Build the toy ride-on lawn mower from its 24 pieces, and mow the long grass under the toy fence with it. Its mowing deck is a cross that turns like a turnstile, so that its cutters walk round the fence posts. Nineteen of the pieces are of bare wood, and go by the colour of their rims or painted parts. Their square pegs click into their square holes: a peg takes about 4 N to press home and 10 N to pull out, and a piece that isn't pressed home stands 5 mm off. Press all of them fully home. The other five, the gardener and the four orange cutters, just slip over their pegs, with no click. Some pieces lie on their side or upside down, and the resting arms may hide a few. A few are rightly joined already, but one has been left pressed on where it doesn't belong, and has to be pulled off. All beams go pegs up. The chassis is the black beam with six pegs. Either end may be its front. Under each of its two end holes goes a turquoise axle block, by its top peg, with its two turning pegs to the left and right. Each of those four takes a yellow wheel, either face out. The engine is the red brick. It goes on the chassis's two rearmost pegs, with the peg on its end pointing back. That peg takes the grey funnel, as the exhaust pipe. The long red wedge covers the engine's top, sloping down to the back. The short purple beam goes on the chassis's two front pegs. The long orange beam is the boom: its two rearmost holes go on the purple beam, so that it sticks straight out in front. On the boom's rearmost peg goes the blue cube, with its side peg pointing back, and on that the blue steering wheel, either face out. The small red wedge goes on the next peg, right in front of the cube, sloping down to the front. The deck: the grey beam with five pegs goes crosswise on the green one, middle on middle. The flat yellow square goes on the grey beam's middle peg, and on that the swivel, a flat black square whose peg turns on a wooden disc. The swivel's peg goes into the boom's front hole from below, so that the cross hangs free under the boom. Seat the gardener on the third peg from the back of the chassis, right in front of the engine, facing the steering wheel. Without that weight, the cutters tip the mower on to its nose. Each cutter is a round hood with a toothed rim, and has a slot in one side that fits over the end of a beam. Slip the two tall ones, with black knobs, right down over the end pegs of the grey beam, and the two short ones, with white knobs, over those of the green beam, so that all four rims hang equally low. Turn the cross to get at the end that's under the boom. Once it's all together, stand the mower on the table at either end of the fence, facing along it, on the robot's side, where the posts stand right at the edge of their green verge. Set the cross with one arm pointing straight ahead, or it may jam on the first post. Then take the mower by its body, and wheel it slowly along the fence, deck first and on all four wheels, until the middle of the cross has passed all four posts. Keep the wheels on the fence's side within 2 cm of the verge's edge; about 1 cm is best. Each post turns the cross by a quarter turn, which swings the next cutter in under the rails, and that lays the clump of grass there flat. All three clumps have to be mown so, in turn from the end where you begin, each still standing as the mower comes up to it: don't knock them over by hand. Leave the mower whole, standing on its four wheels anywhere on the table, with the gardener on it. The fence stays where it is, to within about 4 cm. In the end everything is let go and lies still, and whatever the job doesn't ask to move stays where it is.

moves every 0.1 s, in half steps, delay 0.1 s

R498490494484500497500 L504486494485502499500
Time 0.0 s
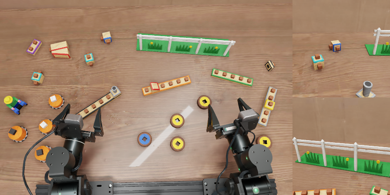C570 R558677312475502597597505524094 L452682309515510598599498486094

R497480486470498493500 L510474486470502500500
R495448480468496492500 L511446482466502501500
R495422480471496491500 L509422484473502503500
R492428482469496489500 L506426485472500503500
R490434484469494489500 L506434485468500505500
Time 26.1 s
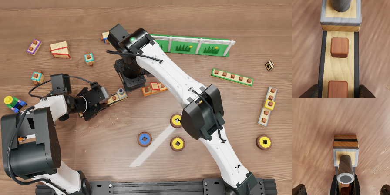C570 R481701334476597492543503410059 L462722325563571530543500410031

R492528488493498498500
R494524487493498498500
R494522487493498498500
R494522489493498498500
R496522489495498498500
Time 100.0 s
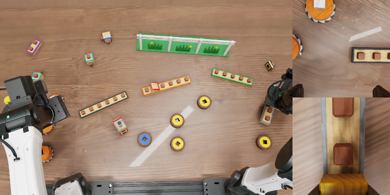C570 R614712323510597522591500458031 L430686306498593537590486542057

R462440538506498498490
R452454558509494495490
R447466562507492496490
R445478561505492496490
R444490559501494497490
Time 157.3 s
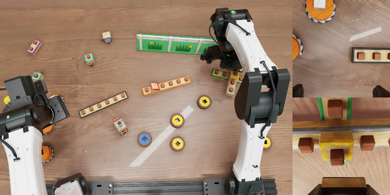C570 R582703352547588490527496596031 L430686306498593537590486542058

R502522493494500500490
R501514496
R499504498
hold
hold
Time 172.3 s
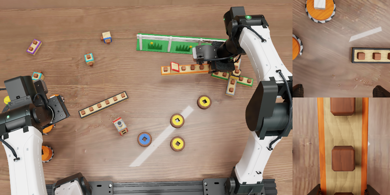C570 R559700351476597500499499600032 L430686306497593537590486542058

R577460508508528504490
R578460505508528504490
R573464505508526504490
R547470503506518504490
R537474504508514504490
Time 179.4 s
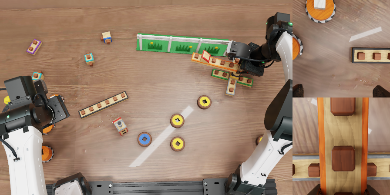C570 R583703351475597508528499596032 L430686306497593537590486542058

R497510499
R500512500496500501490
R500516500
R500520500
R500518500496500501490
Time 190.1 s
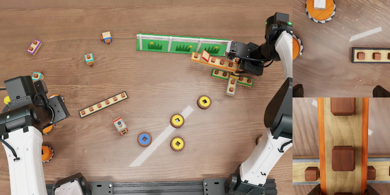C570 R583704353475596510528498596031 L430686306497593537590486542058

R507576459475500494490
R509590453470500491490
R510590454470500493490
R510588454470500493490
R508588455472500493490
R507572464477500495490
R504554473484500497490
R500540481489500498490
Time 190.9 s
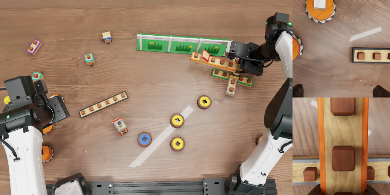C570 R583704352474596509528498596031 L430686306497593537590486542058

R500528487493500498490
R500530487493500498490
R500530487493500498490
R500530487493500498490
R500530487493500498490
R500530487493500498490
R500530487493500498490
R499530485493500498490
R499530485493500498490
R501530485491500499490
R501530483491500499490
R501530483491500499490
R502520487493500498490
R505512490
R506504492496502499490
R505496496497502499490
R506486500499502498490
R506478504502502499490
R518476498
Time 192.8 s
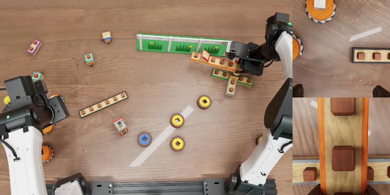C570 R583703353474596509528498596031 L430686306497593537590486542058

R527478493504502499490
R530478490
R528478490
R526476489506502498490
R524474490506500498490
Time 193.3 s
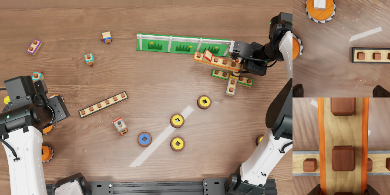C570 R585703352474596509528498596031 L430686306497593537590486542058

R525474487506502498490
R527472487506502498490
R526470485506502498490
R522470484506502498490
R516472484
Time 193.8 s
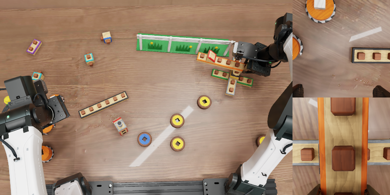C570 R589702351475596511527496596031 L430686306497593537590486542058

R512476485
R510480486
R509482484
R509480484
R507484489
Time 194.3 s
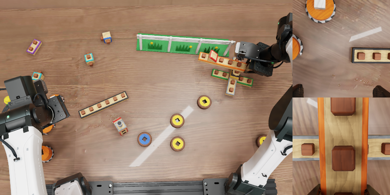C570 R590700350475596512528495596031 L430686306497593537590486542058

R502490495
R501498496
R499502496
hold
hold
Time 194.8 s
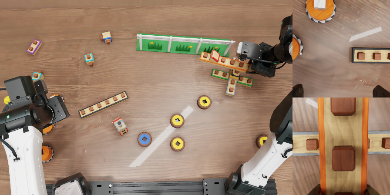C570 R590699350476596513528495596031 L430686306497593537590486542058

hold
R483500506
R469498508
R461498511
R456498513
R462498513500500500490
R474498511
R484504510
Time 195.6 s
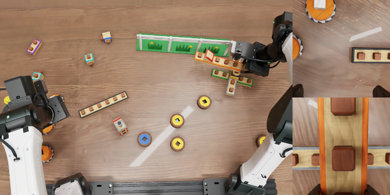C570 R584699350475596511528496596031 L430686306497593537590486542058

R488510508500500500490
R490512508
R490516508498500501490
R490522508496500501490
R490522508
R490522508
R490522508
R490522508
R490522508
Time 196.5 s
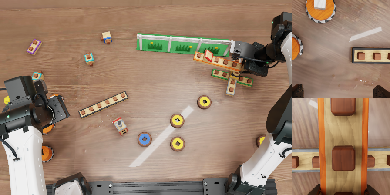C570 R584699350475596511528496596031 L430686306497593537590486542058

R489522506
R492518503
R496512501
hold
hold
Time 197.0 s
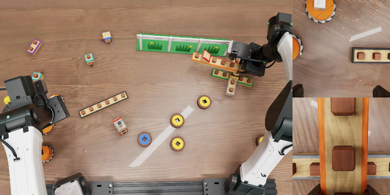C570 R583702351474596510528498596031 L430686306497593537590486542058

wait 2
R501504502
R501506502498500501490
R501504502
hold
R501494504
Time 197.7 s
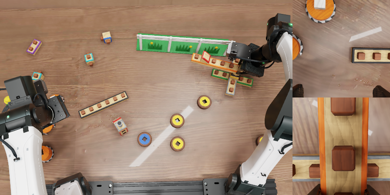C570 R583704351474596508528499596031 L430686306497593537590486542058

R501494504
R501494504
R501494504
R501494504
R502494506
R502494506
R502494506
R501494504
R501496502
hold
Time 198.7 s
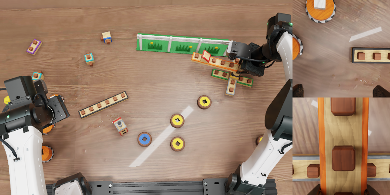C570 R583703351474596509528498596031 L430686306497593537590486542058

hold
hold
R499500498
R499500496
hold
R499500496
R498502494
R499502496
R498502494
R498500494
R498502494
R498502494
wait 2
R500496500
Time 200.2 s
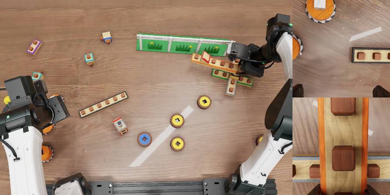C570 R583704351474596508528500596031 L430686306497593537590486542058

R501494502
R501494502
R501494502
R501494502
R501494502
R501494502
R501496502
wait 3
R501498504
R502496506
R502496506
R502496506
R502496506
R502496506
R502498506
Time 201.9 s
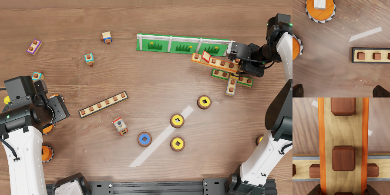C570 R583703351474596509528499596031 L430686306497593537590486542058

R501500504
hold
R500504500
R500504500
R500504500
R499506498
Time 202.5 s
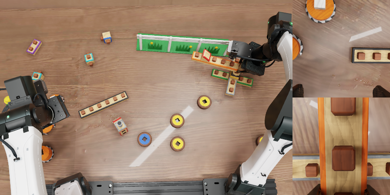C570 R583702352474596510528497596031 L430686306497593537590486542058

R499506498
R499506496
R499506498
R499506498
R499506498
R499506498
R499506498
R499506498
R499506498
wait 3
R499502496
R498502494497500499490
R498504494
R498502494
R501502496
R501502496
R501504496
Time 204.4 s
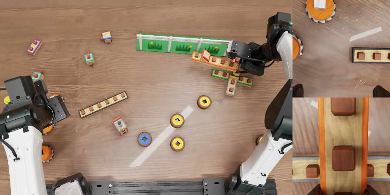C570 R583703352474596509528498596031 L430686306497593537590486542058

R501502496
R501502496
R501504497
R501502497
R501502497
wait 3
R499506498
R499510496496500501490
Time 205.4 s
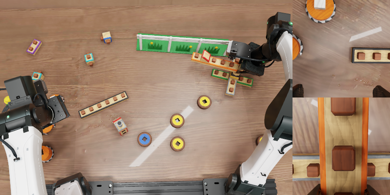C570 R583703351475596509528499596031 L430686306497593537590486542058

R499512498
R500514500496500501490
R500512500
R500514500496500501490
R500520500
R500524500494500502490
R503530497
R507536496496500501490
R508548487492500501490
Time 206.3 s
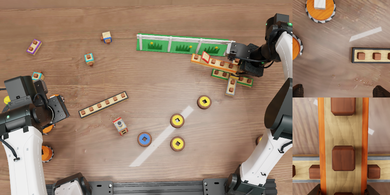C570 R583705351474596508528500596031 L430686306497593537590486542058

R511558477485500499490
R514558474482500496490
R517570469478500493490
R517568469479500494490
R516568467477500495490
R516568467477500495490
R513550477484500497490
R510534486491500499490
R506522492496500499490
R504508499498500501490
R505510496
R506510498
R506510498
R506510498
R506510498
R506510498
R506510498
R506510498
R500504500500500500490 L508510529507508508500
R496500501 L517520556514514516500
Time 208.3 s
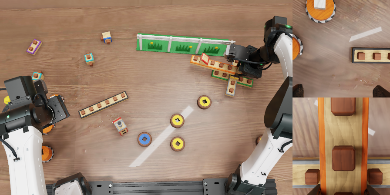C570 R583707351474596507528501596031 L429685308496592540590486541058

R496498501 L517526543507512515500
R496498501502500499528 L519540536503508516500
R496498501502498499528 L515540552511508520500
R496498501502498499522 L519542555511508520500
L520548552510504518500
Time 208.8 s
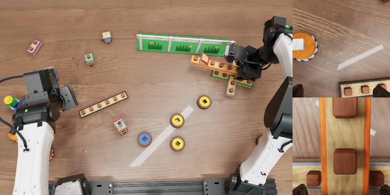C570 R582707350474596506528501596058 L434689322491584553595492529058

L521546556513502519500
L524548557515502518500
R509478501504500499500 L523550556514500516500
R516458503506502498500 L524550553514498516500
R524438509509502497500 L527550554516496516500
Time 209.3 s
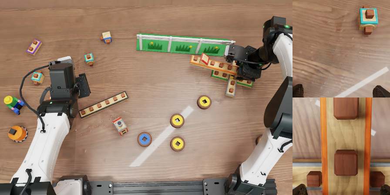C570 R582707349473596504528504596058 L440695339485572568597497524058

R525440517514502497500 L516542528508496510500
R525442517514502497500 L515546525508494510500
R521448506508500497500 L520542540516492509500
R517448507508500497500 L528550545516494509500
R517454511509498497500 L516552522504494507500
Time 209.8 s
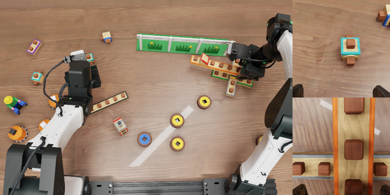C570 R583702348473596503528505596058 L446700351481558579597499524058

R517464511510500499500 L508550510504492507500
R517468511510500499500 L505546509510492505500
R517472511510500499500 L506552504508492506500
R517472511509500497500 L503554497502492506500
R515472512510500499500 L502542495499494504500
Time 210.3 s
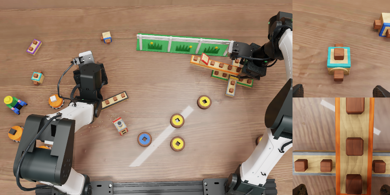C570 R583701348473596503527505596058 L448707356477550583596499527058

R515472514510500499500 L499532496499494503500
R514476510509500497500 L496528499
R506482506506500498500 L496528499
R501486502 L495524504
R501490502 L492520509
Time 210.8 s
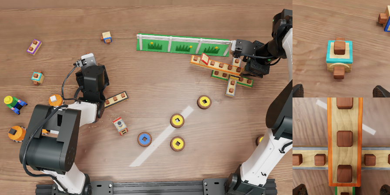C570 R585698350474596506528501596058 L447711357475550583596500529058

R500494500 L492514509
L497506510
L499498509
L499496509
L499498509
L499498509
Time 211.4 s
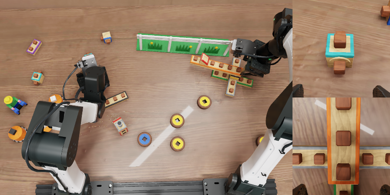C570 R585697350474596507528501596058 L447713357475551582596500529058

L499498509
L498496507
L498496505
hold
hold
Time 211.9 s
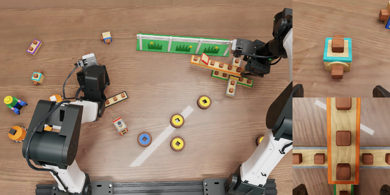C570 R585697350474596507528501596058 L448713358475550583596500529058

hold
L488512525501496502500
L479522549
L479522545
L483524537
L489520535
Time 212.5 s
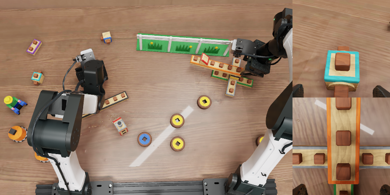C570 R585697350474596507528501596058 L444716365472550582595500532058

L493522534500502500500
L494522527
L500518523
L500514519
L501512516499506498500
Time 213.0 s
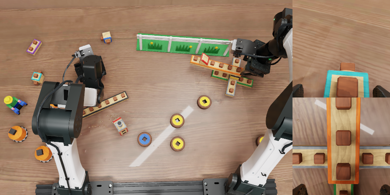C570 R585697350474596507528501596058 L441720371470549582594500534058

L503510516499506498500
L504508511500506500500
L506506506500506500500
L507506502498506501500
L512504498497506499500
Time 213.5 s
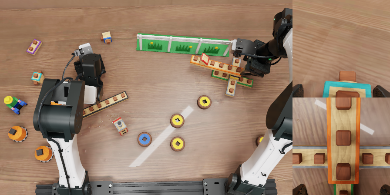C570 R585697350474596507528501596058 L440721373471549582594500534058

L518502496497508499500
L519502494497508499500
L517502494497508499493
L517502494497508499493
L517502494497508499500
L517502494497506499500
L515502493498506501500
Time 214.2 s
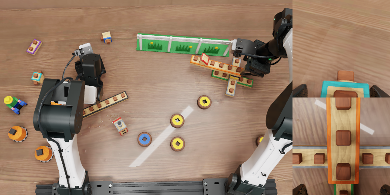C570 R585697350474596507528501596058 L441721373471549582594500533051

L511502494
L506502494498504501495
L506502494498502501495
L504502492
L502500495
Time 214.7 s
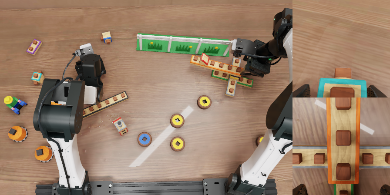C570 R585697350474596507528501596058 L441722373473550582595500531047

L503496497
L504494501
L504494501502500499494
L503494501502500499494
L500494500
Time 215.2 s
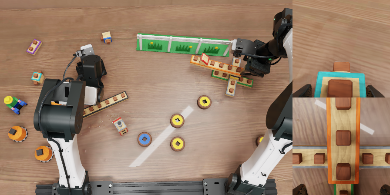C570 R585697350474596507528501596058 L442723372473550582595501531041

L498494501
L499494503
hold
L498500501500500500460
L498500501500500500460
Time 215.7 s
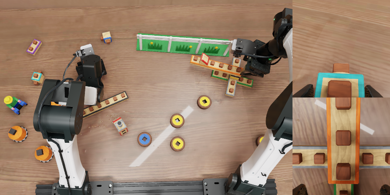C570 R585697350474596507528501596058 L442722372473550582595500531031

L498500501500500500470
L498500501500500500470
L498500501500500500470
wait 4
L499480504502500499490
L500462506504500499490
L498438511505498496490
L493424515504498494490
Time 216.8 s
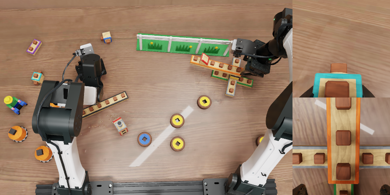C570 R585697350474596507528501596058 L442719371473551582595501530031

L520438504493502485490
L547450497485508475490
L571458491483510468490
L587458494486512465490
L583462501493510468490
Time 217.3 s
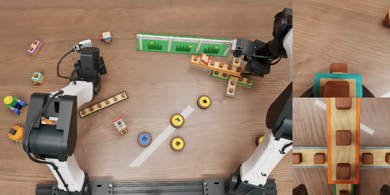C570 R585697350474596507528501596058 L449714365483568571596496527031

L582464500492508469490
L584472493485508469490
L578470494488506472490
L583466495488506472490
L585468488484506472490
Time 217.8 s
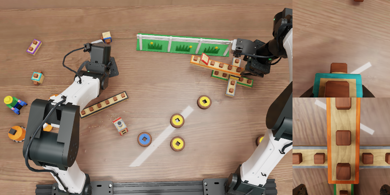C570 R585697350474596507528501596058 L463712359498580560596485522031

L578470493487504475490
L581468489485504474490
L583470482481502475490
L576472487483502476490
L579474484482500477490
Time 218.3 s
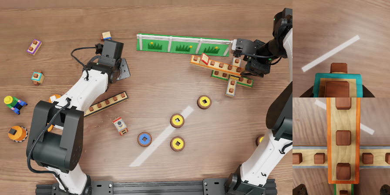C570 R585697350474596507528501596058 L477710352512588546595477521031

L580480475475500477490
L573486479478500480490
L576492476475498481490
L578500467467498484490
L571506472470498485490
